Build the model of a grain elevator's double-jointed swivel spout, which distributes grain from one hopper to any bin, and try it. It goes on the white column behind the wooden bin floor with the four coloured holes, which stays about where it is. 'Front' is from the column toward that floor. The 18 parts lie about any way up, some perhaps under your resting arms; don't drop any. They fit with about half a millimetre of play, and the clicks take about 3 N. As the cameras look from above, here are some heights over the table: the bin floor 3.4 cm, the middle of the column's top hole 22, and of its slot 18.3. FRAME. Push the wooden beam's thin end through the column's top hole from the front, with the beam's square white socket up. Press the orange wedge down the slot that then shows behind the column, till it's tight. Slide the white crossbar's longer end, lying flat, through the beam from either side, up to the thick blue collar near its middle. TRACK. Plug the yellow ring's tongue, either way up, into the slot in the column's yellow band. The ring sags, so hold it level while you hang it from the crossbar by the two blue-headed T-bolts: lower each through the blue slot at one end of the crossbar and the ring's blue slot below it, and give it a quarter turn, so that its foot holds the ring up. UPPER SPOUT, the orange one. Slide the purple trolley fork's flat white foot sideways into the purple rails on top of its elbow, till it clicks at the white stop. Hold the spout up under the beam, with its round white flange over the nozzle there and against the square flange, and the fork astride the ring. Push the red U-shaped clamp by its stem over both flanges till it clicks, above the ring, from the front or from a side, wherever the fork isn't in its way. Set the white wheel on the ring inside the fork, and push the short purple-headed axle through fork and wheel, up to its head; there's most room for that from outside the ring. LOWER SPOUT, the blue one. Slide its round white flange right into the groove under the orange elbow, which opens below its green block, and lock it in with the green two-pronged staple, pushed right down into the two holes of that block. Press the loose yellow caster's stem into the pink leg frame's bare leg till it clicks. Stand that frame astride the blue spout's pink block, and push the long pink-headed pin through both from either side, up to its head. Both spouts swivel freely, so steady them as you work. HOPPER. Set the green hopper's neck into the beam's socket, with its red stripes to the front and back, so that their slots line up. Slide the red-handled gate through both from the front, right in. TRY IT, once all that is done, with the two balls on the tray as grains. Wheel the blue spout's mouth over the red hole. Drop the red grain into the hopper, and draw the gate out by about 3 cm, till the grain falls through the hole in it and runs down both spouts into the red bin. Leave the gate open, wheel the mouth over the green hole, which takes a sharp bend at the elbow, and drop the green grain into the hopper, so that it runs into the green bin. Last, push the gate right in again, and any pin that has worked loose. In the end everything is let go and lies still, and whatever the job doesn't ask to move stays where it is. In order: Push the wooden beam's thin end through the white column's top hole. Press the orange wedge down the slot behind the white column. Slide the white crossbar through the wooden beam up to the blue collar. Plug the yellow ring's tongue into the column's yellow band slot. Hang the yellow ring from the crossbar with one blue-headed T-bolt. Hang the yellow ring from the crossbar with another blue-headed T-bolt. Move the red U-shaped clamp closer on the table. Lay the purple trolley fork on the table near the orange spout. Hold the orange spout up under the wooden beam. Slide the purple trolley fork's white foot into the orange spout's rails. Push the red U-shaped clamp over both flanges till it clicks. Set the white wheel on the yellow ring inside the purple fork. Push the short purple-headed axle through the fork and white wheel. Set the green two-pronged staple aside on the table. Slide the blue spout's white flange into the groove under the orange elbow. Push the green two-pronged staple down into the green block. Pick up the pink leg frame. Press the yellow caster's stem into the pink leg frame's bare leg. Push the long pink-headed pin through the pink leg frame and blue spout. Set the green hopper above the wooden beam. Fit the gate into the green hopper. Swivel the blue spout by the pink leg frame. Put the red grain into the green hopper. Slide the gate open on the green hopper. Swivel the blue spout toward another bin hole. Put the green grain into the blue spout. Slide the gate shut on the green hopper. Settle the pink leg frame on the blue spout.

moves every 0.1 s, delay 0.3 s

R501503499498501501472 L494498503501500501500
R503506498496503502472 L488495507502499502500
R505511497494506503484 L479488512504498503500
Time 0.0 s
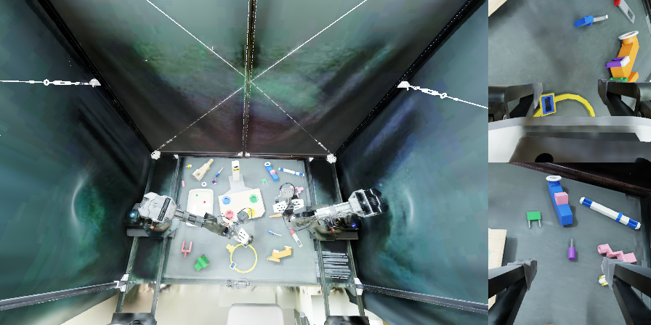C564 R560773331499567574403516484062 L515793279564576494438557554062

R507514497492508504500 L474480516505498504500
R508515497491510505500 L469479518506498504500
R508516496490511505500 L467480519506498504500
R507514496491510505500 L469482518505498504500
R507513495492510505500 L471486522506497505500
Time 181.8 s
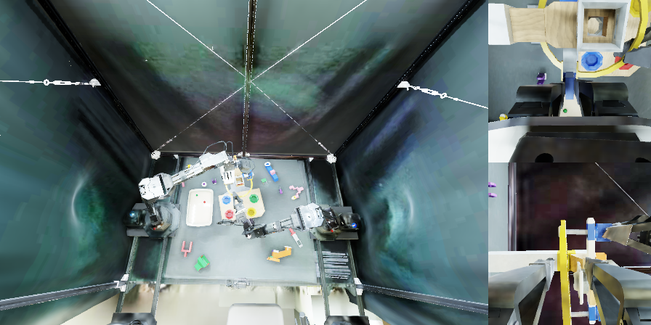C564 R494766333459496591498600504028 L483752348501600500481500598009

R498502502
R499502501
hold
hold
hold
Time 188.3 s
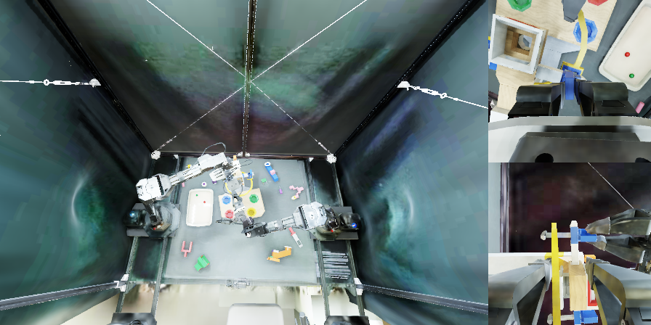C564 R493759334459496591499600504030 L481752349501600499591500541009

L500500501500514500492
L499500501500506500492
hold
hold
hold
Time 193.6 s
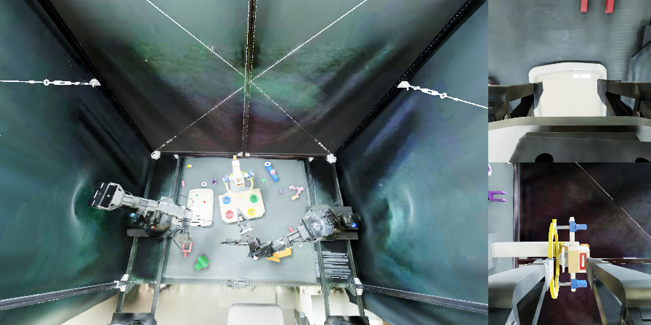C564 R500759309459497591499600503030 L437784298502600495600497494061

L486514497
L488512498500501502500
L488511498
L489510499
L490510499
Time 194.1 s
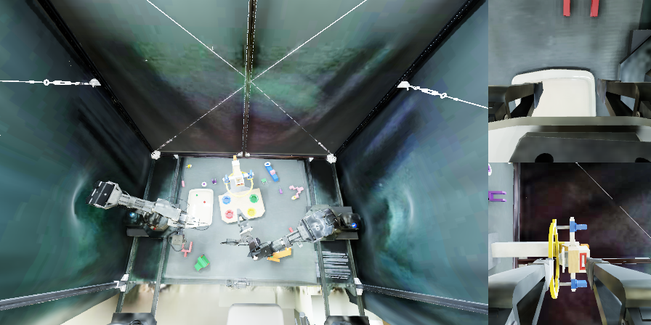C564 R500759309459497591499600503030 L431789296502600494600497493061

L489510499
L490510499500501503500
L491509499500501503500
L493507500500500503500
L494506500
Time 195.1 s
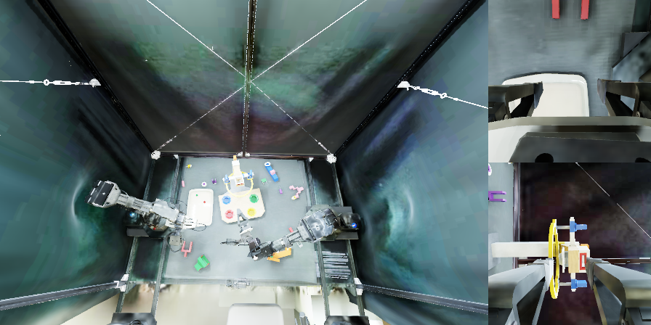C564 R500759309459497591499600503030 L428792296502600494600498492061

hold
hold
hold
hold
hold
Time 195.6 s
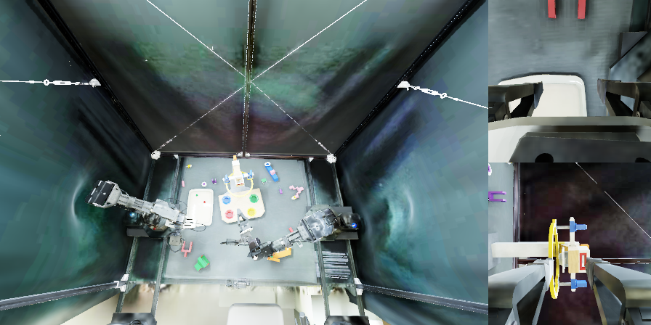C564 R500759309458497591499600503030 L427792296500600494600499492061

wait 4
L501502496
L502503492
L504505483
L505507477
L504510470
L504511464
L503512462
L502511465
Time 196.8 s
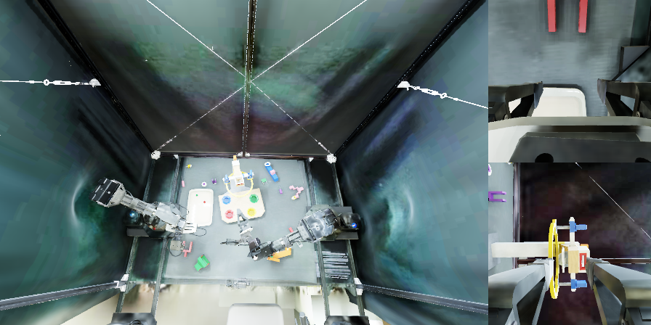C564 R500759309458497591499600503030 L427796290499600495600501492061

L501509471499501499500
L501506478
L502507484
L504508488
L503508491
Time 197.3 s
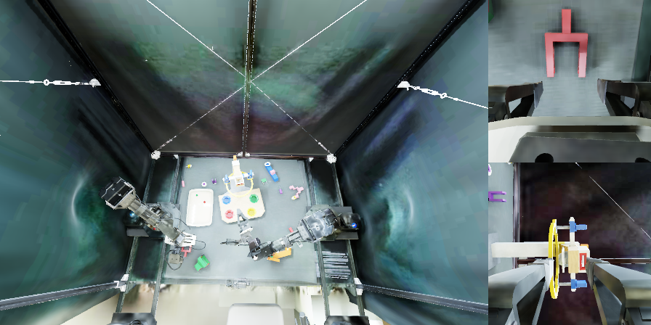C564 R500759309458497591499600503030 L426802276498600495600502491061

L502507494
L500506496
L500506497
L500506498
L500508499
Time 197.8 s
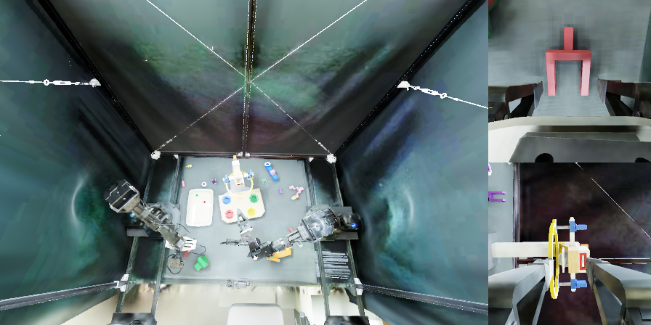C564 R500759309458497591499600503030 L426806272499600495600501491061

L500505500
L501502500
hold
hold
hold
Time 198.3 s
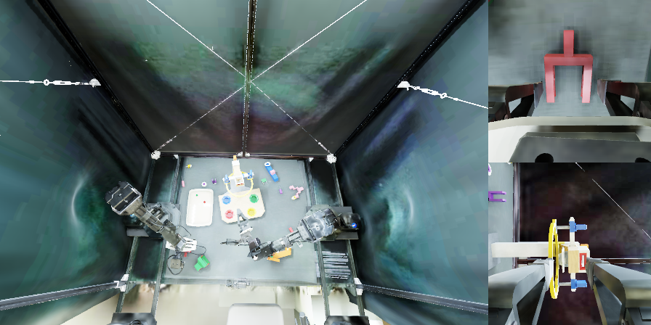C564 R500759309459497591499600503030 L426809272499600494600501491061

L500501500
L500502500
L500503500
L500504500
L500503500
L500503500
L500500500
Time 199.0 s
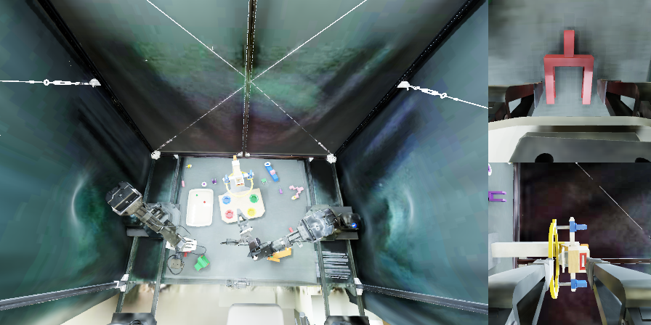C564 R500759309459497591499600503030 L426809272499600494600500491061

hold
L499499500
hold
L499498501
L499497501
L499497500
L500497500
L501497499
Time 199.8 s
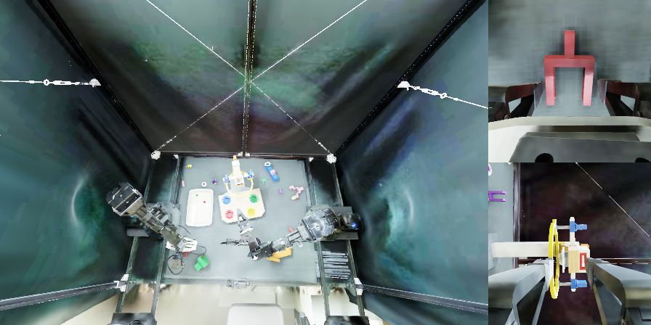C564 R500759309459497591499600503030 L426810272499600494600501492061

L502498499
L502498499
L501498499
hold
hold
hold
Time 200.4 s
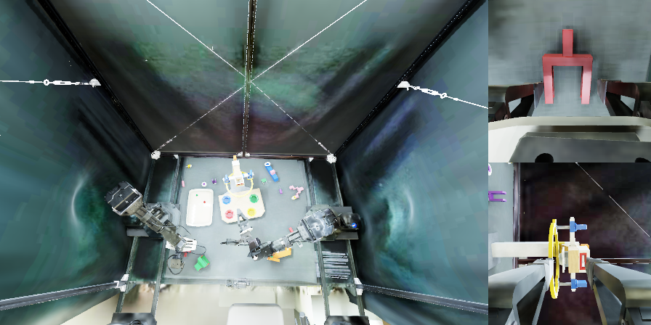C564 R500759309459497591499600503030 L426809272499600494600501492061

hold
L500500500500500500460
L500500500500500500460
L500500500500500500460
L500500500500500500460
L500500500500500500460
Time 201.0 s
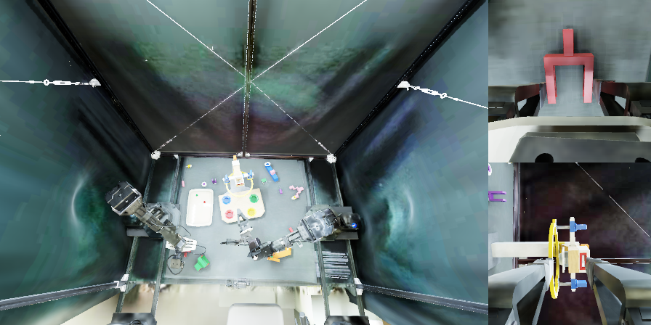C564 R500759309459497591499600503030 L426809272499600494600501491050

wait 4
R502498499500498501500 L500493500
R505496499500496503500 L500486499
R511492497499494506500 L506475500500499498490
R515486494498492509500 L512467500500498496490
R518485494498490510500 L521465504501495492490
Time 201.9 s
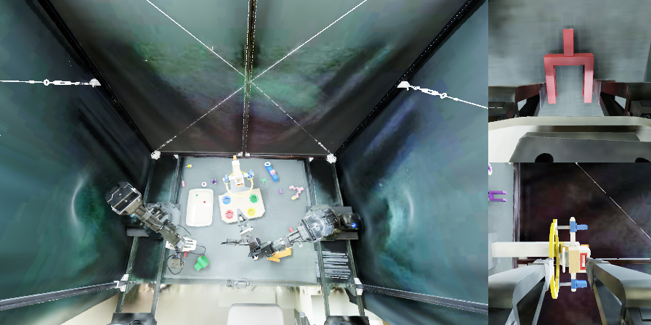C564 R500760309458496590499600504030 L426808272499600495600501491050

R520485494498489511500 L528467509501493489490
R517488496498491509500 L529474509501493489490
R517489497497490508500 L530475512501492489490
R518491496497489509500 L532474514502491488490
R519491496497489509500 L532473514502491487490
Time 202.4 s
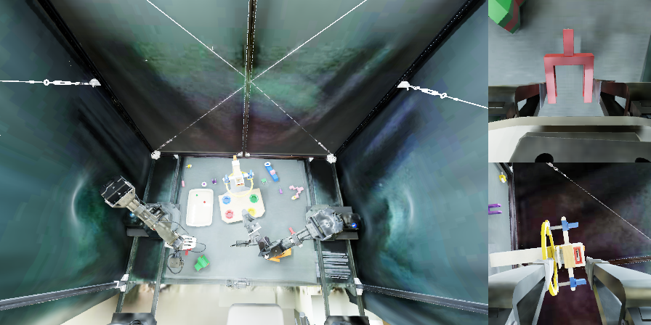C564 R507757308447492585486599501030 L431796274508600497600492496050

R514492496496489508500 L531471515502491487490
R508492498495488508500 L531470517501490486490
R505493499495489507500 L529471517501490487490
R506494498494488507500 L529471519501490486490
R507495498494487507500 L530470521502489486490
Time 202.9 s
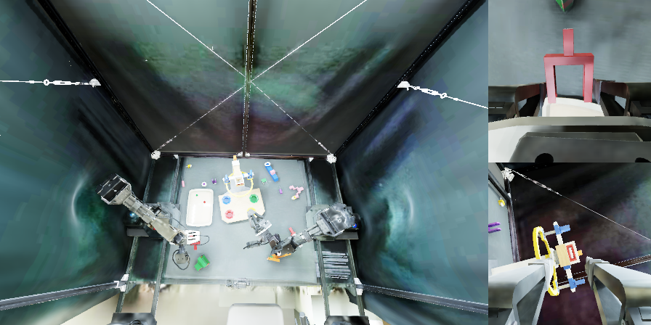C564 R513754307435489575475596493030 L442786280525597502597475508050

R506496499494489506500 L527473518501490487490
R500496499494489505500 L527473519501490486490
R493494499493488505500 L529472521502489485490
R492495500494490504500 L526474519501491487490
R489494500494489504500 L527474520501491486490
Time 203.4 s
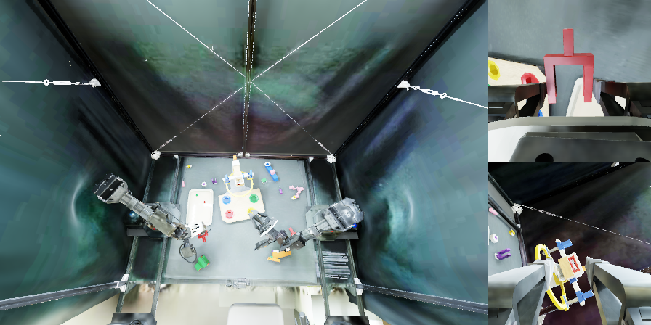C564 R515752305423487562467592478030 L452776288541591509588458521050

R487493499493487504500 L529472522501490484490
R489495499494489503500 L526475519501491486490
R492496500496492501500 L528474520501491486490
R493498499496492501500 L531473521501491484490
R495499500496494501500 L527478519501492486490
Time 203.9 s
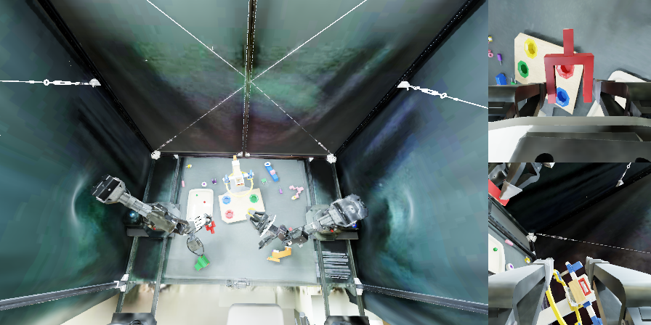C564 R510749303413487548467587463030 L462767296556581518575441532050

R498501503 L529480519501493486490
R499500503 L534479519501493484490
R500500503 L531481518501494485490
R500500504 L529482516501496486490
R500501504 L528483515501497487490
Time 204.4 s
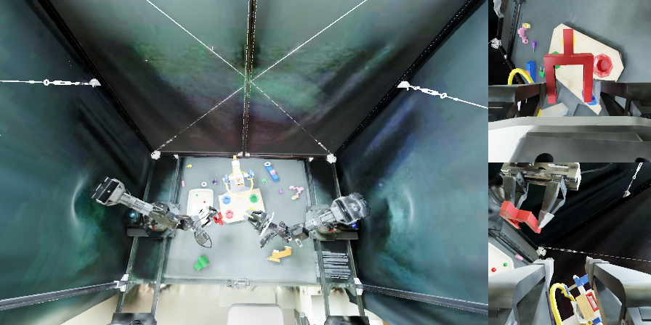C564 R507748302409488539470584456030 L472759304568568526557428539050

R500501504 L525485514500498489490
R500501504 L522485512500499490490
R500500503 L518488509500499492490
R500500501 L516490507500499494490
L514491507500499494490
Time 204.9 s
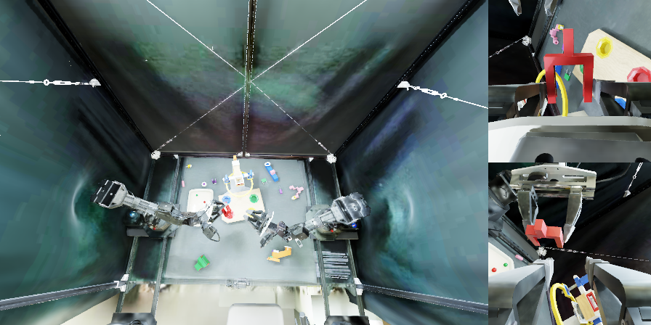C564 R507748303409488540470584456030 L483754310578554531540419542050

L513491507500499495490
L511493506500499496490
L511493505500499496490
L511493505499499496490
L511492506500499496490
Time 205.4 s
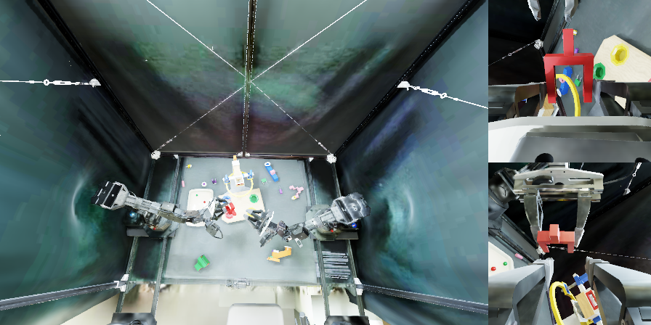C564 R507748303409488540469584455030 L488751312582548531533416542050

L509494506500500497490
L507494505
L505496504
L504495503
L504496502
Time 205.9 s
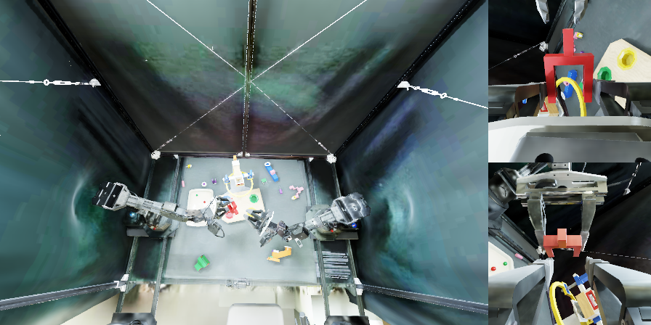C564 R507748303409488540469584455030 L490750313584545531531415543050

L504496503
L503497503
L502498502
L501499501
hold
hold
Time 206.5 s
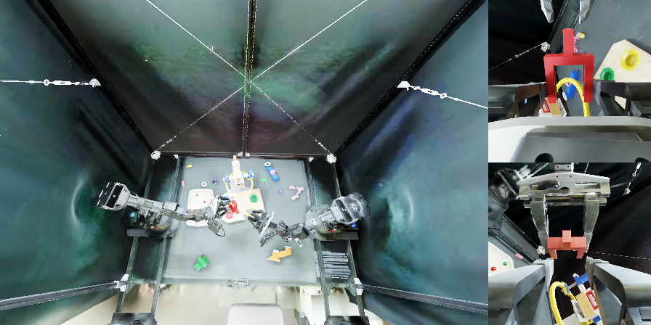C564 R507748303409488540469584455030 L491750314584544531530415543050

hold
R494498502500500499500
R488497505499499499500
R489495506
R488496506
R488496505
R487497504
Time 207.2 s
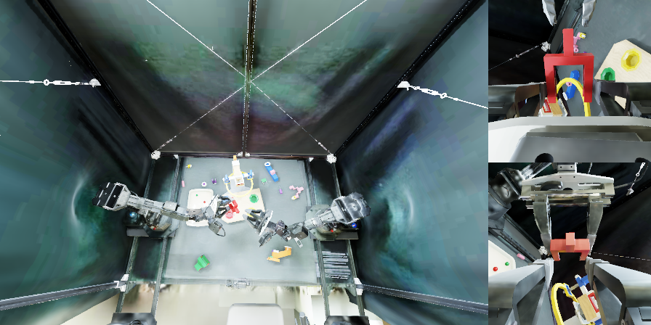C564 R506748304409490540471584455030 L491749314584544531529414543050

R490499503
R492499502
R492498503
R491498503
R491499503
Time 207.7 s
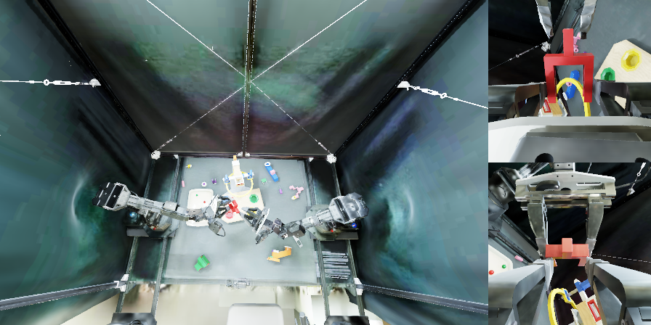C564 R502747305409490539471584455030 L491749314584544531529415543050

R492499503
R492498503
R494498502
R495498501
R496498501
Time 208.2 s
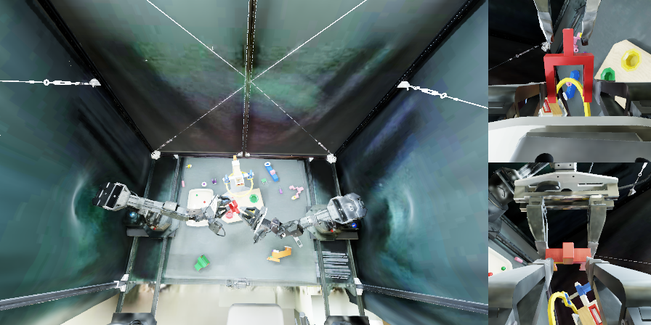C564 R500747306409490539471584455030 L491749314584544531529415543050

R497499501
R497499502
R497499501
R498499501
hold
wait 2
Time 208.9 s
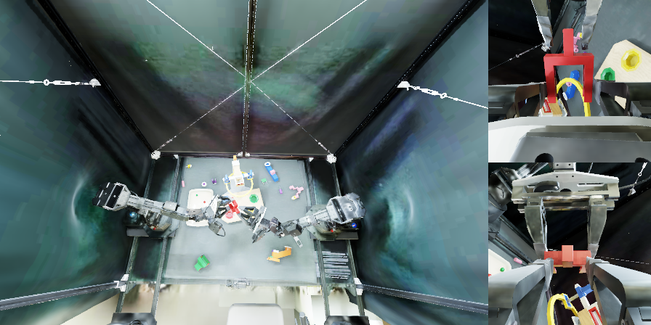C564 R499747307409490540471584454030 L491749314584544531529415543050

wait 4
R500500501499500500470
R500500500499500500470
R500500500500500500484
R500499500500500500492
R500498501500500500492
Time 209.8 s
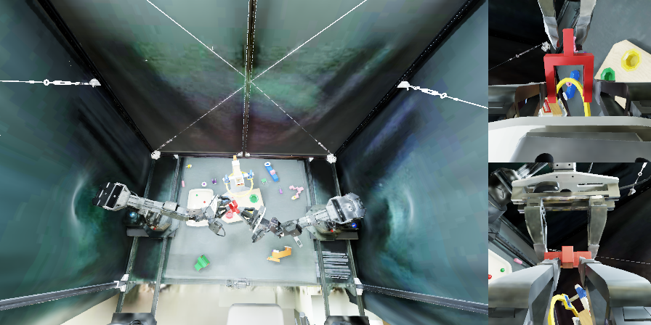C564 R498747306409490540471584454013 L491749314584544531529414543050

R500499500500500500492
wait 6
L500499499500500500514
L500500500500500500512
L500500500500500500510
R501498500
hold
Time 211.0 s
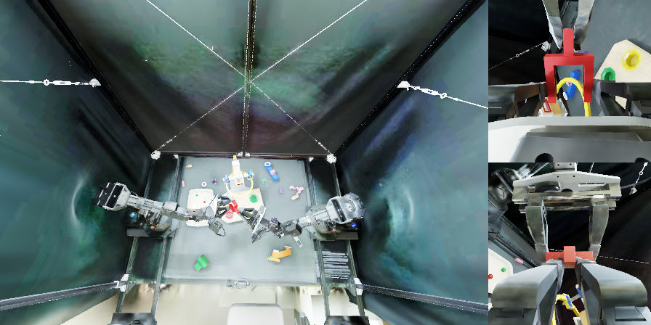C564 R498747307409490540471584454009 L491749314584544531529415543055

hold
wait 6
L494497498
L487493496
L484492494
L484494494
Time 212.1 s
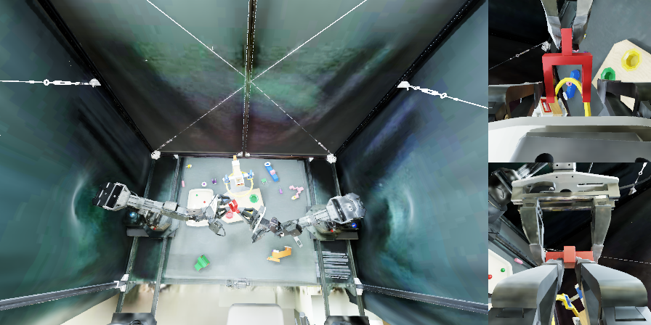C564 R498747307409490540471584454009 L491749314584544531529415543060

L486496495
L491500497
L492501499
L492501499
L491499498
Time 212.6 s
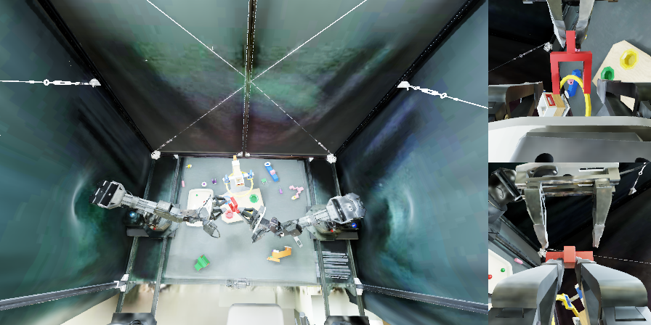C564 R498746307409490540471584454009 L486745312585544531528414543060

L491500497
L491499497
L493501498
L496503500
L498505501
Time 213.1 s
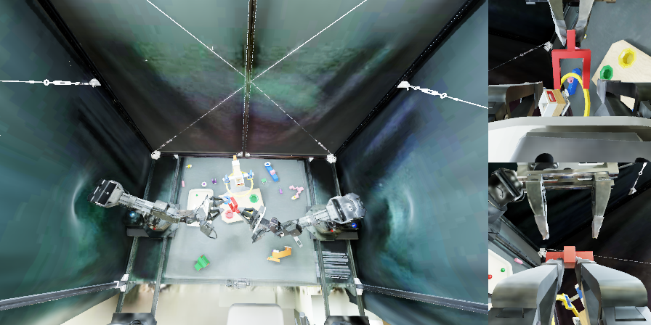C564 R498746307409490540471584454009 L483744311584544531528414543060

L498504500
L498504500
L498504501
L499503501
hold
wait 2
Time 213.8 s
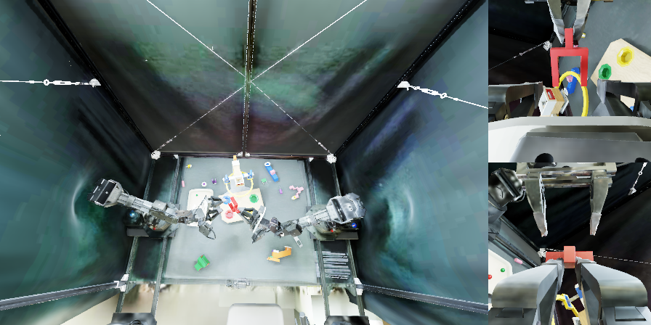C564 R498746307409490540471584454009 L482744311584544531529414543060

hold
R500503501498501499492
R500507502496502498492
R501513504493503496492
R501517503490503495492
R501522502487504493492
R503525500485505493492
R504527498482505492492
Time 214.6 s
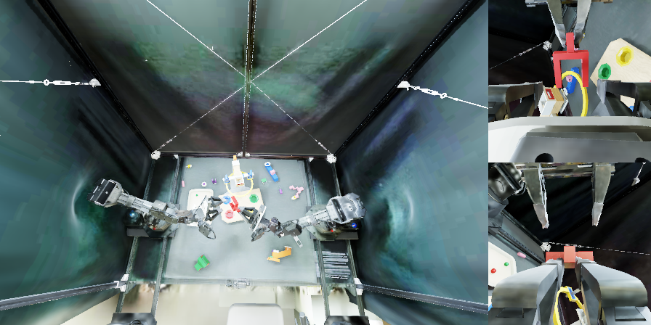C564 R499749308410495543471582450009 L481744311584544531529415543060

R504530497481505491492
R505530493479505492492
R505529491479505492492
R506529486479505492492
R506528485479505493492
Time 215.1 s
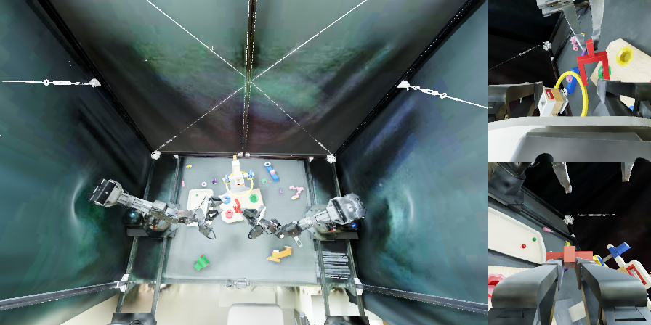C564 R502761308415517549476571434009 L482744311584544531529415543060

R506527481479504493492
R506527479479504493492
R506526476478503493492
R506525474478503494492
R506523470478503494492
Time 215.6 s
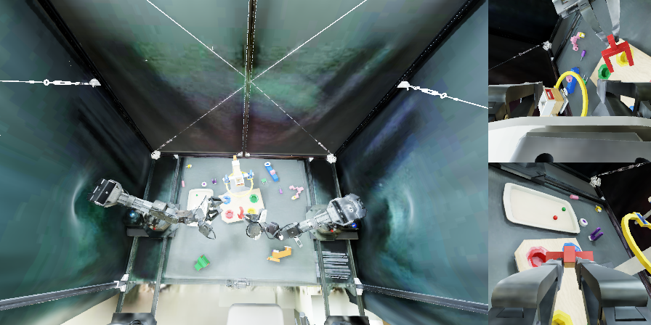C564 R507773303423542548476550417009 L482744311584544531529415543060

R506521468478503495492
R506520466478503495492
R506518467479503495492
R502512477486502497492
R501513480489501498492
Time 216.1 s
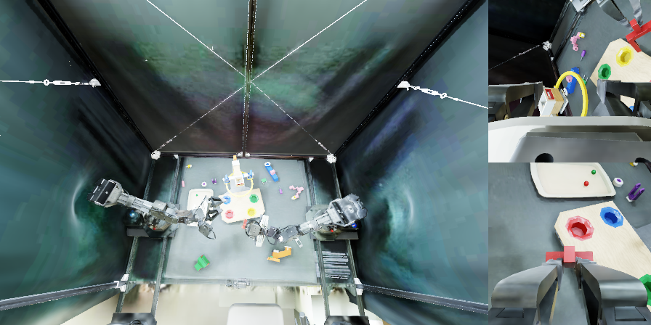C564 R511783292430562536473523407009 L482744311584544531529415543060

R500515482490501498492
R500516482490500498492
R499511486494499499492
R498511491497499500492
R499513495
